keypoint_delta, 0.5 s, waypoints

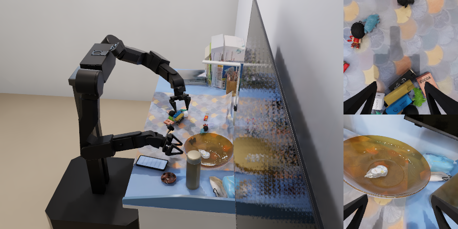R 46 1116 1323, 94 33 -9, 0 -27 -96, 99. L 60 1114 1678, 16 91 -39, -93 1 -36, 72. Camera 1217, 0 56 83, 100 0 0

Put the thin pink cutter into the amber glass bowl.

R500500500 L446520646470499512488502482
